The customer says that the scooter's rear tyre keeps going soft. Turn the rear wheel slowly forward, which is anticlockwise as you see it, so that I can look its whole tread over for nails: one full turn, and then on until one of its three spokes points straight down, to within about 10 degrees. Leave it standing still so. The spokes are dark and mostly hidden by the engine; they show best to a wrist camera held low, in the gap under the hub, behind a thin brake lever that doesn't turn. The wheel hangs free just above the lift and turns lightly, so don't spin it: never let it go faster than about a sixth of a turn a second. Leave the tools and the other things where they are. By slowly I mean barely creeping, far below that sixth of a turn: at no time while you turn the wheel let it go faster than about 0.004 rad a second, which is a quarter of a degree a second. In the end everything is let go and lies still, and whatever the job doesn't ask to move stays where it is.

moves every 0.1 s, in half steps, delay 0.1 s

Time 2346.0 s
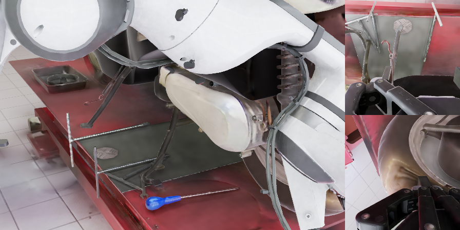C521 R588608446519550585480418553000e476513374 L410566561540589523449501586088e288522474

R513476502504502493500
R513476502503504495500
R513476502504504498500
R513476502503504495500
R513476502504502493500
R513476502503504495500
R513476502505504496500
R513476502503504495500
R513476502504502493500
R513476502503504495500
R513476502505504496500
R513476502503504495500
R513476502504502493500
R513476502503504495500
R513476502505504496500
R513476502503504495500
R513476502504502493500
R513476502503504495500
R513474502505504496500
R513474502503504495500
R513474502504502493500
R513476502504502493500
R513476502504502493500
R513476502504502493500
R513476502504502493500
R513476502504502493500
R513476502504502493500
R513476502504502493500
R513476502504502493500
R513476502504502493500
R513476502504502493500
R513476502504502493500
R513476502504502493500
R513476502504502493500
R513476502503504495500
R513476502505504496500
R513476502503504495500
R513476502504502493500
R513476502503504495500
R513476502505504496500
R513476502503504495500
R513476502504502493500
R513476502503504495500
R513476502505504496500
R513476502503504495500
R513474502504502493500
R513476502503504495500
R513476502505504496500
R513476502503504495500
R513476502504502493500
R513474502503504495500
R513474502505504496500
R513474502503504495500
R513476502504502493500
R513476502503504495500
R513476502504504498500
R513476502503504495500
R513474502504502493500
R513476502503504495500
R513476502505504496500
R513476502503504495500
R513476502503502492500
R513476502503504495500
R513474502505504496500
R513476502503504495500
R513476502503502492500
R513476502503504495500
R513474502505504496500
R513476502503504495500
R513476502503502492500
R513476502503504495500
R513474502505504496500
R513474502503504495500
R513474502504502493500
R513476502503504495500
R513476502504504498500
R513476502503504495500
R513476502503502492500
R513476502503504495500
R513476502505504496500
R513476502503504495500
R513476502503502492500
R513476502503502492500
R513476502503502492500
R513476502503502492500
R513476502504502493500
R513476502504502493500
R513476502504502493500
R513476502504502493500
R513476502504502493500
R513476502504502493500
R513476502504502493500
R513476502504502493500
R513476502504502493500
R513476502504502493500
R513476502503504495500
R513476502504504498500
R513476502503504495500
R513476502504502493500
R513476502503504495500
R513476502505504496500
R513476502503504495500
R513476502503502492500
R513476502503504495500
R513476502505504496500
R513476502503504495500
R513476502503502492500
R513476502503504495500
R513476502505504496500
R513476502503504495500
R513476502504502493500
R513476502503504495500
R513476502505504496500
R513476502503504495500
R513476502504502493500
R513476502503504495500
R513476502505504496500
R513476502503504495500
R513476502504502493500
R513476502503504495500
R513476502505504496500
R513476502503504495500
R513476502504502493500
R513476502503504495500
R513476502505504496500
R513476502503504495500
R513476502504502493500
R513476502503504495500
R513476502505504496500
R513476502503504495500
R513474502504502493500
R513474502503504495500
R513474502505504496500
R513476502503504495500
R513476502504502493500
R513476502503504495500
R513476502504504498500
R513476502503504495500
R513476502504502493500
R513476502503504495500
R513476502505504496500
R513476502503504495500
R513476502503502492500
R513476502503502492500
R513476502503502492500
R513476502503502492500
R513476502504502493500
R513476502504502493500
R513476502504502493500
R513476502504502493500
R513476502504502493500
R513476502504502493500
R513476502504502493500
R513476502504502493500
R513476502504502493500
R513476502504502493500
R513476502503504495500
R513476502504504498500
R513476502503504495500
R513476502504502493500
R513476502503504495500
R513476502505504496500
R513476502503504495500
R513476502503502492500
R513476502503504495500
R513476502505504496500
R513476502503504495500
R513476502504502493500
R513476502503504495500
R513476502505504496500
R513476502503504495500
R513476502504502493500
R513476502503504495500
R513476502505504496500
R513476502503504495500
R513476502504502493500
R513476502503504495500
R513476502505504496500
R513476502503504495500
R513476502504502493500
R513476502503504495500
R513476502505504496500
R513476502503504495500
R513476502504502493500
R513476502503504495500
R513476502505504496500
R513476502503504495500
R513476502504502493500
R513476502503504495500
R513474502505504496500
R513474502503504495500
R513474502504502493500
R513474502503504495500
R513476502504504498500
R513476502503504495500
R513476502503502492500
R513476502503504495500
R513476502505504496500
R513476502503504495500
R513476502503502492500
R513476502503504495500
R513476502505504496500
R513476502503504495500
R513476502503502492500
R513476502503502492500
R513476502504502493500
R513476502504502493500
R512476503504502493500
R512476503504502493500
R512476503504502493500
R512478503504502493500
R512478503504502493500
R514476505504502493500
R512478503504502493500
R513478502504502493500
R514476505504502493500
R512476503504502493500
R512476503503504495500
R513476502504504498500
R513476502503504495500
R512476503504502493500
R512476503503504495500
R512476503505504496500
R513476502503504495500
R512476503503502492500
R512476503503504495500
R513476502505504496500
R513476502503504495500
R512476503503502492500
R512476503503504495500
R513476502505504496500
R513476502503504495500
R513476502504502493500
R513476502503504495500
R513476502505504496500
R513476502503504495500
R513476502504502493500
R513476502503504495500
R513476502505504496500
R513476502503504495500
R513476502504502493500
R513476502503504495500
R513476502505504496500
R513476502503504495500
R513476502504502493500
R513476502503504495500
R513476502505504496500
R513476502503504495500
R513476502504502493500
R513476502503504495500
R512476503505504496500
R513476502503504495500
R513476502504502493500
R513476502503504495500
R513476502505504496500
R512476503503504495500
R513476502504502493500
R513476502503504495500
R513474502505504496500
R513474502503504495500
R513474502504502493500
R513476502503504495500
R513476502504504498500
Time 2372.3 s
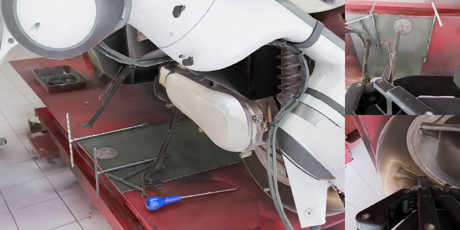C521 R588607445519550585480418553000e475512373 L410566561540589523449501586088e288522474

R512476503503504495500
R512476503503502492500
R513476502503502492500
R513476502503502492500
R512476503503502492500
R512476503504502493500
R512478503504502493500
R514478505504502493500
R514478505504502493500
R514478505504502493500
R514478505504502493500
R514478505504502493500
R514478505504502493500
R514478505504502493500
R514478505504502493500
R494488484503504495500
R474500463503504495500
R467504456503504495500
R463506455503502495500
R460508463
R457532485
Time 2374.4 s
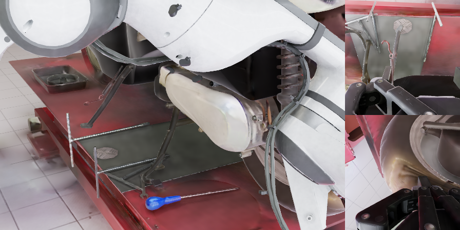C521 R588607442521549584480418553000e475512372 L410566561540589523449501586088e288522474

R456558501
R458560505
R459574518
R460584526
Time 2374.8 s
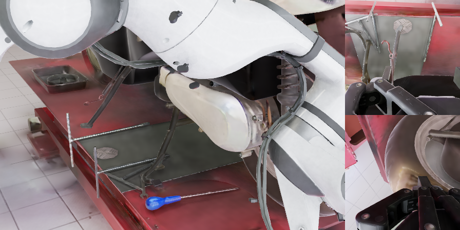C521 R584612442520548585480417552000e476512372 L410566561540589523449501586088e288522474

R465572522
R465578530
R464578536
R468564529498504496500
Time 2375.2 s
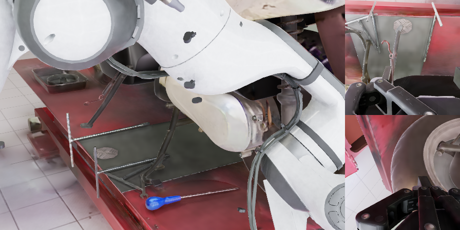C521 R581622447519547586480416551000e479516374 L410566561540589523449501586088e288522474

R464566539498504496500
R462568545496504495500
R468556536496502495500
R466554542496502495500
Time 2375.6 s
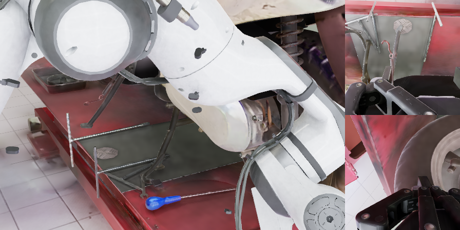C521 R577630454520547586480416551000e481519377 L410566561540589523449501586088e288522474

R469548542
R475544541496504495500
R481536528496502495500
R483532525
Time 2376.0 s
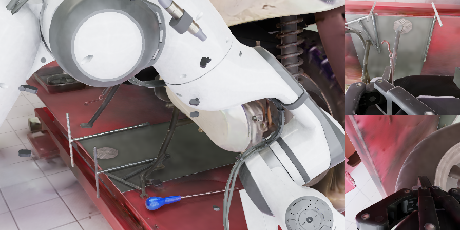C521 R573636463520547586480416551000e483521381 L410566561540589523449501586088e288522474

R487528520
R488526518498504496500
R486524517498504496500
R487524515496504495500
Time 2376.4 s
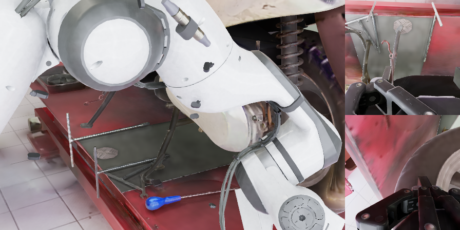C521 R572637466520547586480416550000e483523382 L410566561540589523449501586088e288522474

R487522513495504497500
R488522511495502497500
R486522510
R488520507
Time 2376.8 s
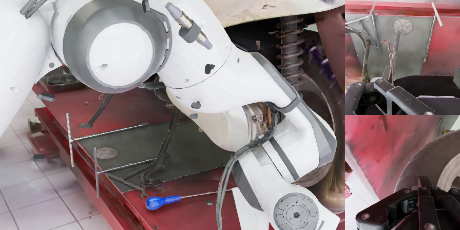C521 R571638469520547586480416551000e484524384 L410566561540589523449501586088e288522474

R489520502497504498500
R489518498498504496500
R492516494498504496500
R491516492496504495500
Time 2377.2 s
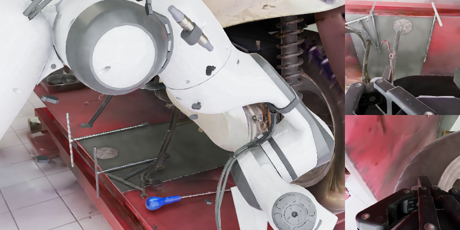C521 R571639471520547586480416550000e484524384 L410566561540589523449501586088e288522474

R491514492495502497500
R491514492495502497500
R490512493
R490508493
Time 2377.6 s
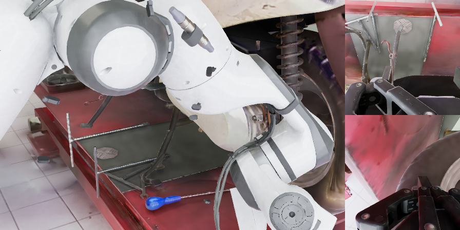C521 R571640471521548585479417552000e484525385 L410566561540589523449501586088e288522474

R490504493
R493500493
R496496495
R498494496
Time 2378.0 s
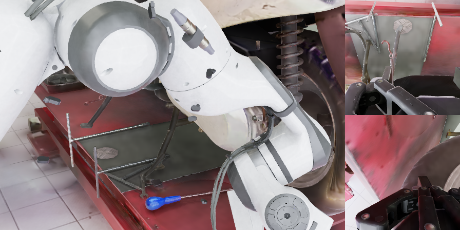C521 R570642470521549585479418553000e484525385 L410566561540589523449501586088e288522474

R499494497
R498494499
R497494501
R497494501
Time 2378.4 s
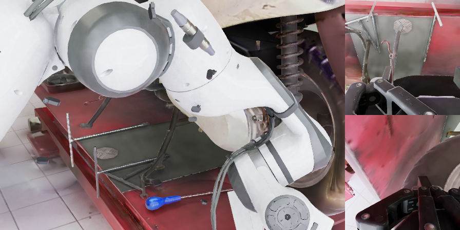C521 R570641470521548585479417552000e484525384 L410566561540589523449501586088e288522474

R497496501
R498496499
hold
hold
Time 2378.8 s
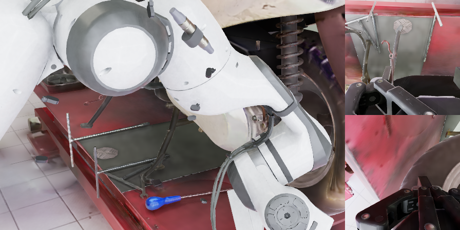C521 R570641470521548585479417552000e484524384 L410566561540589523449501586088e288522474

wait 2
R501502498502502501500
R501500498500500500500
hold
R503500499
R504500501502502501500
R504500501500500500500
R504498501
R504498501
R506498499502500501500
R506500499
R506500499501498498500
R506500502500500500500
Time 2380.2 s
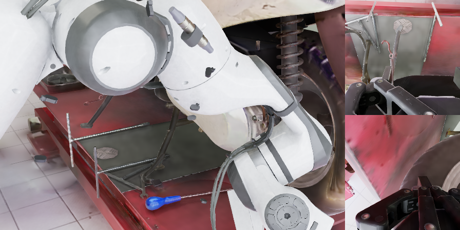C521 R570641469522548585479417553000e484524384 L410566561540589523449501586088e288522474

R505500503
R505498503
R505498503501498498500
R506498502500500500500
R506500502
R506500502
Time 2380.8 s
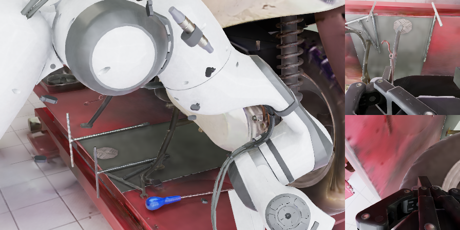C521 R571640469522548585479417552000e484524384 L410566561540589523449501586088e288522474

R503502502500498500500
R503502502
R503502502501500503500
R503502502502498501500
R503502502500498500500
R502504501
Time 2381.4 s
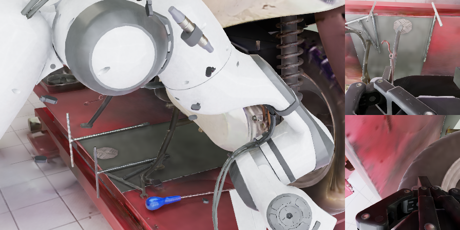C521 R572640469522548585479417552000e484524384 L410566561540589523449501586088e288522474

R501504503
R501506503
R501506503
R501506503
R501504503
R501504503
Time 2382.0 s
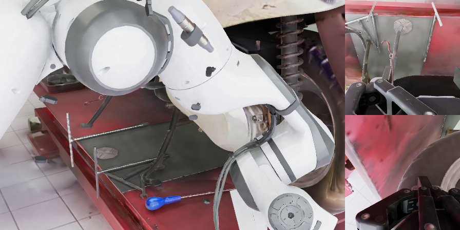C521 R572640469522548585478418552000e484524384 L410566561540589523449501586088e288522474

R501504503
R501504503
hold
hold
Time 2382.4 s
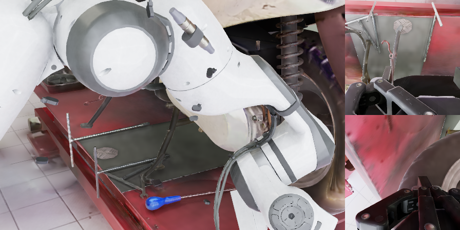C521 R572640469522548585478418552000e484524384 L410566561540589523449501586088e288522474

hold
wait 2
R501500498501502503500
hold
R500500500500500500500
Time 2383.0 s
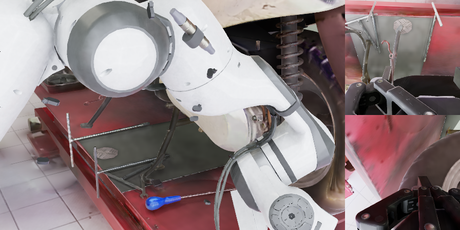C521 R572640470522548585479417552000e484525384 L410566561540589523449501586088e288522474

hold
R500500500500500500500
hold
R500500500499498497500
R500500500500500500500
hold
hold
R500500500499498497500
R500500500500500500500
hold
hold
R501500498499500497500
R501500498500500500500
R503500499
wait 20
R500498500
hold
R502498501
hold
hold
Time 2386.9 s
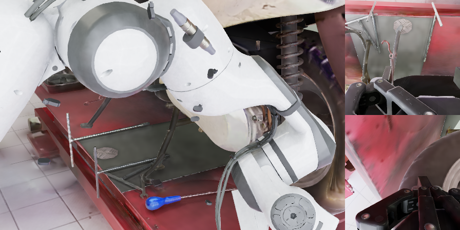C521 R573640469521548585479417552000e485525384 L410566561540589523449501586088e288522474

hold
hold
hold
hold
hold
hold
R501500498
hold
hold
hold
hold
hold
hold
hold
hold
R502500501
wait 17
R502500501
hold
hold
hold
hold
hold
hold
hold
hold
hold
hold
hold
hold
hold
hold
hold
hold
R501500498
hold
hold
hold
hold
hold
R502500501
hold
hold
hold
hold
hold
hold
hold
hold
hold
hold
hold
hold
hold
hold
R500500500
R500500500
R503500499
R503498499
R502498501
R500500500
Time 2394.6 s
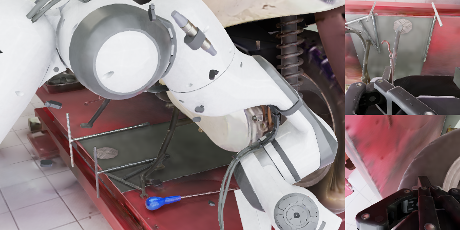C521 R574640470521548585479417552000e485525384 L410566561540589523449501586088e288522474

hold
hold
hold
hold
hold
R500500500
hold
hold
hold
R502500501
hold
hold
hold
hold
hold
hold
hold
hold
hold
hold
R501500498
hold
hold
hold
hold
hold
hold
hold
hold
hold
R500498500
R502498501
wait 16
R501500498
hold
hold
R503500499
hold
hold
hold
hold
hold
hold
hold
hold
hold
hold
hold
hold
hold
hold
hold
R503500499
hold
hold
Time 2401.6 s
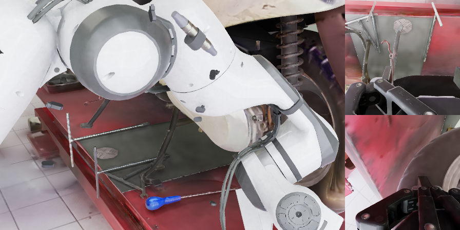C521 R574640470521548585479417552000e485526384 L410566561540589523449501586088e288522474

R504500501
R504500501
R504500501
R504500501
R504500501
R504500501
R504500501
R504500501
R504500501
R504500501
R504500501
R504500501
R504500501
R504500501
R504500501
R504500501
R504500501
R504500501
R504500501
R504500501
R504500501
R504500501
R504500501
R504500501
R504500501
R506500499
R507500500
R507500500
R507500500
R507500500
R507500500
R507500500
R507500500
R507500500
R507500500
R507500500
R507500500
R507500500
R507500500
R507500500
R507500500
R507500500
R507500500
R507500500
R507500500
R507500500
R507500500
R507500500
R507500500
R507500500
R507500500
R507500500
R507500500
R509500501
R509498501
R509498501
R509498501
R509498501
R509498501
R509498501
R509498501
R509498501
R511498502
R511498502
R511498502
R511496502
R511496502
R511496502
R511496502
R511496502
R511496502
R511496502
R512496503
R512496503
R512496503
R512496503
R512496503
R512494503
R512494503
R512494503
R512494503
R514494505
R514494505
R514494505
R514494505
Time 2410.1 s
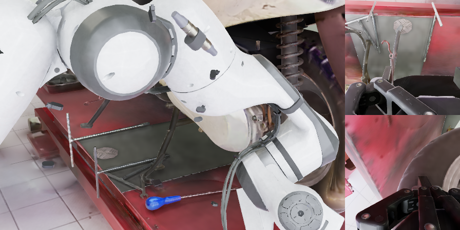C521 R574640470520549585479417553000e485526384 L410566561540589523449501586088e288522474

R514494505
R514494505
R514494505
R514492505
R514492505
R514492505
R515492506
R515492506
R515492506
R515492506
R515492506
R515492506
R515492506
R515492506
R515490506
R515490506
R515490506
R515492506
R515490506
R515490506
R515492506
R515492506
R515492506
R515490506
R515490506
R515492506
R515492506
R515490506
R515490506
R515492506
R515492506
R515492506
R517490504
R517490504
R517490504
R517490504
R517490504
R517490504
R517490504
R517490504
R517490504
R517490504
R517490504
R517490504
R517490504
R517490504
R517490504
R517490504
R517490504
R517490504
R517490504
R517490504
R517490504
R517490504
R517490504
R517490504
R517490504
R517490504
R517490504
R517490504
R517490504
R517490504
R517490504
R517490504
R518490502
R518490502
R518490502
R518490502
R518490502
R518490502
R518490502
R518490502
R518490502
R518490502
R518490502
R518490502
R518490502
R518490502
R518490502
R518490502
R518490502
R518490502
R518490502
R518490502
R518490502
R518490502
R518490502
R518490502
R518490502
R518490502
R518490502
R518490502
R518490502
R518490502
R518490502
R518490502
R518490502
R518490502
R518490502
R518490502
R518490502
R518490502
R518490502
R518490502
R518490502
R518490502
R518490502
R518490502
R518490502
R518490502
R518490502
R518490502
R518490502
R519490501
R519490501
R519490501
R518490502
R518490502
R518490502
R518490502
R518490502
R518490502
R518490502
R518490502
R519490501
R518490502
R518490502
R519490501
R519490501
R519490501
R519490501
R519490501
R519490501
R519490501
R519490501
R519490501
R519490501
R519490501
R519490501
R519490501
R519490501
R519490501
R519490501
R519490501
R519490501
R519490501
R519490501
R519490501
R519490501
R519490501
R519490501
R519490501
R519490501
R519490501
R519490501
R519490501
R519490501
R519490501
R519490501
R519490501
R519490501
R519490501
R519490501
R519490501
R519490501
R519490501
R519490501
R519490501
R519490501
R519490501
R519490501
R519490501
R519488501
R519488501
R519488501
R519488501
R519488501
R519488501
R520488499
R520488499
R520488499
R519490501
R519490501
R519490501
R519490501
R519490501
R519488501
R519488501
R519490501
R520488499
R520490499
R520490499
R520488499
R519488501
R520488499
R520488499
R520488499
R520488499
R519488501
R519488501
R520488499
R520488499
R520488499
R519488501
R519488501
R520488499
R520488499
R519488501
R519488501
R520488499
R520488499
R519488501
R520488499
R520488499
R520488499
R520488499
R520488499
R520488499
R520488499
R520488499
R520488499
R520488499
R520488499
R520488499
R520488499
R520488499
R520488499
R520488499
R520488499
R520488499
R520488499
R520488499
R520488499
R520488499
R520488499
R520488499
R520488499
R520488499
R520488499
R520488499
R520488499
R520488499
R520488499
R520488499
R520488499
R520488499
R520488499
R521488497
R521488497
R521488497
R520488499
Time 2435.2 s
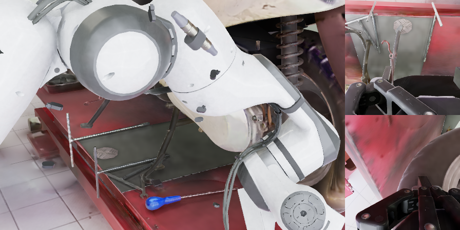C521 R575640469519549585479417552000e485526384 L410566561540589523449501586088e288522474

R520488499
R520488499
R520488499
R520488499
R520488499
R520488499
R520488499
R520488499
R520488499
R520488499
R520488499
R520488499
R520488499
R520488499
R520488499
R520488499
R520488499
R520488499
R520488499
R520488499
R520488499
R521488497
R521488497
R521488497
R520488499
R520488499
R521488497
R521488497
R521488497
R521488497
R521488497
R521488497
R521488497
R521488497
R521488497
R521488497
R521488497
R521488497
R521488497
R521488497
R521488497
R521488497
R521488497
R521488497
R521488497
R521488497
R521488497
R521488497
R521488497
R521488497
R521488497
R521488497
R521488497
R521488497
R521488497
R521488497
R521488497
R521488497
R521488497
R521488497
R521488497
R522488496
R522488496
R521488497
R521488497
R521488497
R521488497
R521488497
R521488497
R521488497
R521488497
R521488497
R521488497
R521488497
R521488497
R521488497
R521488497
R521488497
R521488497
R521488497
R521488497
R521488497
R521488497
R521488497
R521488497
R521488497
R521488497
R522488496
R522488496
R522488496
R521488497
R521488497
R522488496
R522488496
R522488496
R522488496
R522488496
R522488496
R522488496
R522488496
R522488496
R522488496
R522488496
R522488496
R522488496
R522488496
R522488496
R522488496
R522488496
R522488496
R522488496
R522488496
R522488496
R522488496
R522488496
R522488496
R522488496
R522488496
R522488496
R522488496
R522488496
R522486496
R522486496
R522486496
R522486496
R522486496
R522486496
R522486496
R522486496
R522486496
R522486496
R522486496
R522486496
R522486496
R522486496
R522486496
R522486496
R522486496
R522486496
R522486496
R522486496
R522486496
R522486496
R522486496
R523486494
R523486494
R522486496
R522486496
R522486496
R522486496
R522486496
R522486496
R522486496
R522486496
R523486494
R523486494
R523486494
R522486496
R523486494
R523486494
R522486496
R523486494
R523486494
R523486494
R523486494
R523486494
R523486494
R523486494
R523486494
R523486494
R523486494
R523486494
R523486494
R523486494
R523486494
R523486494
R523486494
R523486494
R523486494
R523486494
R523486494
R523486494
R523486494
R523486494
R523486494
R523486494
R523486494
R523486494
R523486494
R523486494
R523486494
R523486494
R523486494
R523486494
R523486494
R523486494
R523486494
R523486494
R523486494
R523486494
R523486494
R523486494
R523486494
R523486494
R523486494
R523486494
R523486494
R523486494
R523486494
R523486494
R523486494
R523486494
R524486492
R524486492
R524486492
R523486494501504496500
R523486494
R523486494501506498500
R523486494502504497500
R523486494501504496500
R523486494
R523486494501506498500
R523486494501504496500
R523486494501504496500
R523486494
R523486494501506498500
R523486494501504496500
R523486494501504496500
R524486492
R524486492501504498500
R524486492501504496500
R523486494502504494500
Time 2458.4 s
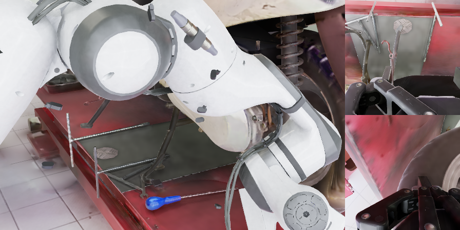C521 R575639469519549585480417552000e485526384 L410566561540589523449501586088e288522474

R523486494501504496500
R523486494502506497500
R523486494501504496500
R523486494500504493500
R523486494501504496500
R523486494502506497500
R523486494501504496500
R523486494500504493500
R524486492501504496500
R523486494502506497500
R524486492501504496500
R524486492500504493500
R524486492501504496500
R524486492502506497500
R524486492501504496500
R524486492500504493500
R524486492501504496500
R524486492502506497500
R524486492501504496500
R524486492500504493500
R524486492500504493500
R524486492500504493500
R524486492500504493500
R524486492500504493500
R524486492500504493500
R524486492500504493500
R524486492500504493500
R524486492500504493500
R524486492500504493500
R524486492500504493500
R524486492500504493500
R524486492500504493500
R524486492500504493500
R524486492501504496500
R524486492502506497500
R524486492501504496500
R524486492500504493500
R524486492501504496500
R524486492502506497500
R524486492501504496500
R524486492500504493500
R524486492501504496500
R524486492502506497500
R524486492501504496500
R524486492500504493500
R524486492501504496500
R524486492502506497500
R524486492501504496500
R524486492500504493500
R524486492501504496500
R524486492502506497500
R524486492501504496500
R524486492500504493500
R524486492501504496500
R524486492502506497500
R524486492501504496500
R524486492500504493500
R524486492501504496500
R524486492502506497500
R524486492501504496500
R524486492500504493500
R526486491501504496500
R526486491502506497500
R526484491501504496500
R526486491500504493500
R524486492501504496500
R524486492502506497500
R524486492501504496500
R524486492500504493500
R524486492501504496500
R524486492502506497500
R524486492501504496500
R526486491500504493500
R526486491501504496500
R526486491501506498500
R526486491501504496500
R524486492500504493500
R524486492501504496500
R526486491502506497500
R526486491501504496500
R524486492500504493500
R524486492500504493500
R524486492500504493500
R524486492500504493500
R524486492500504493500
R524486492500504493500
R524486492500504493500
R524486492500504493500
R524486492500504493500
R524486492500504493500
R524486492500504493500
R524486492500504493500
R524486492500504493500
R524486492500504493500
R524486492501506496500
R524486492502506497500
R524486492501506496500
R524486492500504493500
R526486491501506496500
R526486491502506497500
R526486491501506496500
R526484491500504493500
R526486491501506496500
R526486491501506496500
R526486491501506496500
R526486491500504493500
R526484491501506496500
R526484491501506496500
R526484491501506496500
R526484491500504493500
R526484491501506496500
R526484491501506496500
R526484491501506496500
R526484491500504493500
R526484491501506496500
R526484491501506496500
R526484491501506496500
R526484491500504493500
R526484491501506496500
R526484491501506496500
R526484491501506496500
R526484491500504493500
R526484491501506496500
R526484491501506496500
R526484491501506496500
R526484491500504493500
R526484491501506496500
R526484491501506496500
R526484491501506496500
R526484491500504493500
R526484491501506496500
R526484491501506496500
R526484491501506496500
R527484489500504493500
R526484491501506496500
R526484491501506496500
R527484489501506496500
R527484489500504493500
R527484489501506496500
R527484489502506497500
R527484489501506496500
R527484489500504493500
R526484491500504493500
R526484491500504493500
R526484491500504493500
R526484491500504493500
R526484491500504493500
R526484491500504493500
R526484491500504493500
R526484491500504493500
R526484491500504493500
R526484491500504493500
R526484491500504493500
R526484491500504493500
R526484491500504493500
R527484489501506496500
R527484489501506496500
R527484489501506496500
R527484489500504493500
R527484489501506496500
R527484489501506496500
R527484489501506496500
R527484489500504493500
R527484489501506496500
R527484489501506496500
R527484489501506496500
R527484489500504493500
R527484489501506496500
R527484489501506496500
R527484489501506496500
R527484489500504493500
R527484489501506496500
R527484489501506496500
R527484489501506496500
R527484489500504493500
R527484489501506496500
R527484489501506496500
R527484489501506496500
R527484489500504493500
R527484489501506496500
R527484489501506496500
R527484489501506496500
R527484489500504493500
R527484489501506496500
R527484489501506496500
R527484489501506496500
R527484489500504493500
R527484489501506496500
R527484489501506496500
R527484489501506496500
R528484487500504493500
R528484487501506496500
R527484489501506496500
R527484489501506496500
R527484489500504493500
R527484489501506496500
R527484489499506497500
R527484489501506496500
R527484489500504493500
R527484489501506496500
R528484487501506496500
R528484487501506496500
R528484487500504493500
R527484489500504493500
R527484489500504493500
R527484489500504493500
R527484489500504493500
R527484489500504493500
R527484489500504493500
R527484489500504493500
R527484489500504493500
R527484489500504493500
R527484489500504493500
R527484489500504493500
R527484489500504493500
R527484489500504493500
R527484489501506496500
R527484489501506496500
R527484489501506496500
R527484489500504493500
R527484489501506496500
R527484489501506496500
R527484489501506496500
R527484489500504493500
R528484487501506496500
R528484487501506496500
R528484487501506496500
R528484487500504493500
R528484487501506496500
R528484487499506497500
R527484489501506496500
R527484489500504493500
R527484489501506496500
R527484489501506496500
R527484489501506496500
R527484489500504493500
R527484489501506496500
R528484487501506496500
R528484487501506496500
R528484487500504493500
R528484487501506496500
R528484487501506496500
R527484489501506496500
R527484489500504493500
R527484489501506496500
R528484487501506496500
R528484487501506496500
R528484487500504493500
R528484487501506496500
R528484487501506496500
R528484487501506496500
R528484487500504493500
R528484487501506496500
R528484487499506497500
R527484489501506496500
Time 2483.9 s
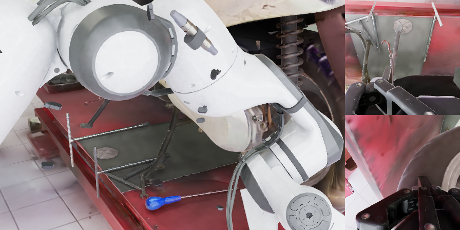C521 R575639468518549585480417552000e485526384 L410566561540589523449501586088e288522474

R528484487500504493500
R527484489501506496500
R527484489501506496500
R527484489501506496500
R528484487500504493500
R528484487501506496500
R528484487501506496500
R528484487501506496500
R528484487500504493500
R528484487500504493500
R527484489500504493500
R527484489500506493500
R527484489500506493500
R527484489500506493500
R527484489500506493500
R527484489500506493500
R527484489500506493500
R527484489500506493500
R527484489500506493500
R527484489500506493500
R527484489500506493500
R527484489500506493500
R527484489501506496500
R527484489501506496500
R527484489501506496500
R527484489500506493500
R527484489501506496500
R528484487501506496500
R527484489501506496500
R527484489500506493500
R528484487501506496500
R528484487501506496500
R528484487501506496500
R528484487500506493500
R528484487501506496500
R528484487501506496500
R528484487501506496500
R528484487500506493500
R528484487501506496500
R528484487501506496500
R528484487501506496500
R528484487500506493500
R528484487501506496500
R528484487501506496500
R528484487501506496500
R528484487500506493500
R528484487501506496500
R528484487501506496500
R528482487501506496500
R528482487500506493500
R528482487501506496500
R528482487501506496500
R528482487501506496500
R528482487500506493500
R528482487501506496500
R528482487501506496500
R528482487501506496500
R528482487500506493500
R528482487501506496500
R528482487501506496500
R528482487501506496500
R528482487500506493500
R528482487501506496500
R528482487501506496500
R528482487501506496500
R529482486500506493500
R529482486501506496500
R529482486501506496500
R529482486501506496500
R528482487500506493500
R528482487500506493500
R528482487500506493500
R528482487500506493500
R528482487500506493500
R528482487500506493500
R528482487500506493500
R528482487500506493500
R528482487500506493500
R528482487500506493500
R528482487500506493500
R528482487500506493500
R528482487500506493500
R528482487500506493500
R528482487501506496500
R528482487499506497500
R528482487501506496500
R528484487500506493500
R528484487501506496500
R528484487501508496500
R528484487501506496500
R528484487500506493500
R528484487501506496500
R528484487501508496500
R528482487501506496500
R528484487500506493500
R528484487501506496500
R528484487501508496500
R528484487501506496500
R528484487500506493500
R528482487501506496500
R528482487501508496500
R528482487501506496500
R528482487500506493500
R528482487501506496500
R528482487501508496500
R528482487501506496500
R529482486500506493500
R529482486501506496500
R529482486501508496500
R529482486501506496500
R529482486500506493500
R529482486501506496500
R529482486501508496500
R529482486501506496500
R529482486500506493500
R529482486501506496500
R527482485501508496500
R529482486501506496500
R529482486500506493500
R529482486501506496500
R529482486501508496500
R529482486501506496500
R529482486500506493500
R529482486501506496500
R529482486501508496500
R527482485501506496500
R529482486500506493500
R529482486501506496500
R529482486501508496500
R529482486501506496500
R527482485500506493500
R527482485500506493500
R529482486500506493500
R527482485500506493500
R527482485500506493500
R527482485500506493500
R529482486500506493500
R527482485500506493500
R527482485500506493500
R529482486500506493500
R529482486500506493500
R529482486500506493500
R529482486500506493500
R527482485500506493500
R529482486501506496500
R527482485501508496500
R527482485501506496500
R527482485500506493500
R529482486501506496500
R527482485501508496500
R527482485501506496500
R527482485500506493500
R527482485501506496500
R527482485501508496500
R527482485501506496500
R527482485500506493500
R527482485501506496500
R527482485501508496500
R527482485501506496500
R527482485500506493500
R527482485501506496500
R527482485501508496500
R527482485501506496500
R527482485500506493500
R527482485501506496500
R527482485501508496500
R527482485501506496500
R527482485500506493500
R527482485501506496500
R527482485501508496500
R527482485501506496500
R527482485500506493500
R527482485501506496500
R527482485501508496500
R527482485501506496500
R527482485500506493500
R527482485501506496500
R527482485501508496500
R527482485501506496500
R527482485500506493500
R528482483501506496500
R528482483499508497500
R528482483501506496500
R527482485500506493500
R527482485501506496500
R527482485501508496500
R527482485501506496500
R527482485500506493500
R527482485501506496500
R527482485501508496500
R527482485501506496500
R527482485500506493500
R527482485500506493500
R527482485500506493500
R527482485500506493500
R527482485500506493500
R527482485500506493500
R527482485500506493500
R527482485500506493500
R527482485500506493500
R527482485500506493500
R527482485500506493500
R527482485500506493500
R527482485500506493500
R527482485500506493500
R527482485501506496500
R527482485501508496500
R527482485501506496500
R527482485500506493500
R527482485501506496500
R527482485501508496500
R527482485501506496500
R527482485500506493500
R527482485501506496500
R527482485501508496500
R527482485501506496500
R528482483500506493500
R527482485501506496500
R527482485501508496500
R527482485501506496500
R528482483500506493500
R528482483501506496500
R527482485501508496500
R527482485501506496500
R527482485500506493500
R527482485501506496500
R528482483501508496500
R528482483501506496500
R528482483500506493500
R528482483501506496500
R527482485501508496500
R527482485501506496500
R527482485500506493500
R527482485501506496500
R527482485501508496500
R527482485501506496500
R527482485500506493500
R527482485501506496500
R527482485501508496500
R528482483501506496500
R528482483500506493500
R528482483501506496500
R527482485502508497500
R527482485501506496500
R527482485500506493500
R527482485501506496500
R527482485499508497500
R527482485501506496500
R527482485500506493500
R527482485501506496500
R527482485501508496500
R527482485501506496500
R527482485500506493500
R527482485500506493500
R527482485500506493500
R527482485500506493500
R527482485500506493500
R527482485500506493500
R527482485500506493500
R527482485500506493500
R527482485500506493500
R527482485500506493500
R527482485500506493500
R527482485500506493500
R527482485500506493500
R527482485500506493500
R527482485501506496500
R527482485501508496500
R527482485501506496500
R527482485500506493500
R527482485501506496500
R528482483501508496500
R528482483501506496500
R528482483500506493500
R528482483501506496500
R527482485501508496500
R527482485501506496500
R527482485500506493500
